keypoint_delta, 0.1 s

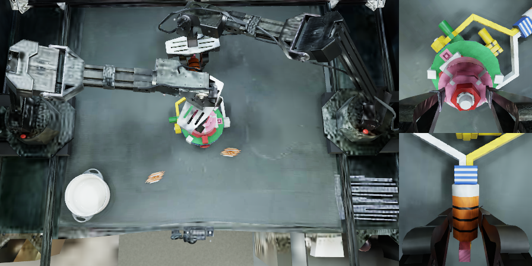R -15 942 434, 3 98 -21, -99 0 -14, 32. L 11 871 255, 0 100 -1, 54 1 84, 51. Camera 990, 0 97 24, 100 0 0

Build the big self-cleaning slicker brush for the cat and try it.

R500484500468500495531500504 L499475500482499465527501534
